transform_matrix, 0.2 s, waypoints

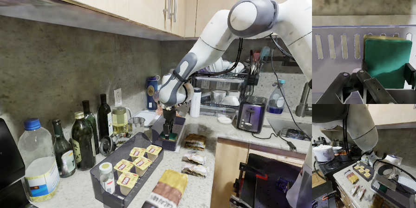R 592 -162 30, -2 0 -100, -23 97 0, 56. Camera 200 578 487, 52 -80 -31, -84 -55 1
matrix: -0.972 -0.234 -0.015 0.592 -0.234 0.972 -0.003 -0.162 0.015 0.001 -1.000 0.030; gripper: 0.056

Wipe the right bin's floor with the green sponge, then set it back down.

matrix: -0.969 -0.243 -0.034 0.600 -0.243 0.970 0.013 -0.224 0.030 0.021 -0.999 0.013; gripper: 0.016
